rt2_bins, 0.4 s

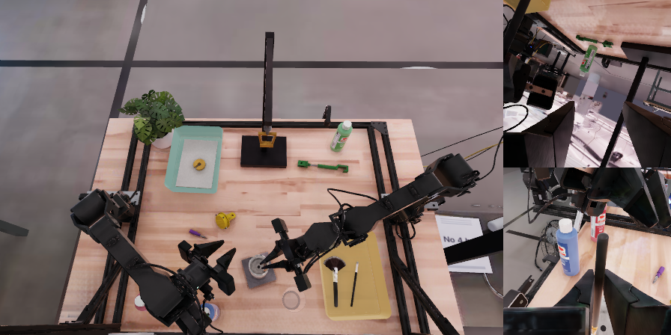R -189 -13 217, -32 86 -39, 94 35 0, 6. L -149 87 229, 68 -65 -34, 54 76 -36, 40. Camera -296 12 1025, 43 2 -90, 1 -100 -1

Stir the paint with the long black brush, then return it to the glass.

0 146 130 128 128 128 128 255 128 128 128 128 128 128 126
